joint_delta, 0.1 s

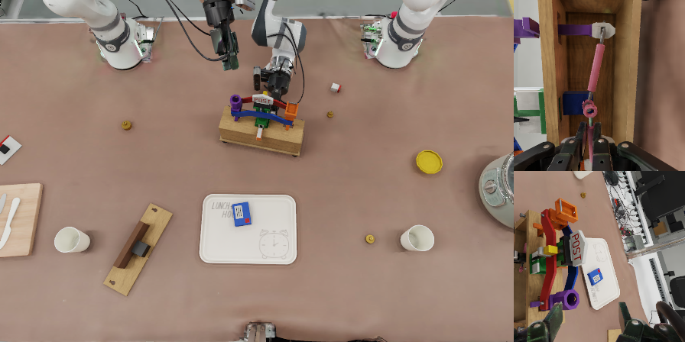R joints 57 -17 14 -146 -76 137 47, 282 -73 302, 80 20 -56, 60 -22 77, 60. L joints -134 60 51 -129 82 138 -83, 326 48 69, 98 -18 -9, -10 -2 -100, 8. Camera 852 20 1050, -33 -2 -94, -1 100 -2

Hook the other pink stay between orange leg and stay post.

R500500500500500500500501 L506487497498502497508492
